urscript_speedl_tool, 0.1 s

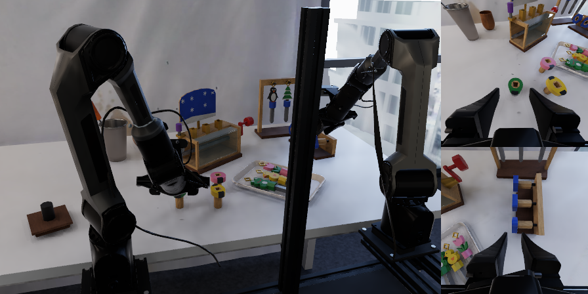R 326 419 1110, -27 85 45, 93 10 36, 26. L -106 451 798, -2 64 77, 100 1 1, 59. Camera 528, 0 40 92, 100 0 0

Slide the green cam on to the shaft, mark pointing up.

speedl(in_tool([0.000, 0.000, 0.000, 0.00, 0.00, 0.00]), a=5) # right
rq_move(187) # right
speedl(in_tool([0.011, -0.002, 0.076, -0.08, 0.02, 0.05]), a=5) # left
rq_move(103) # left
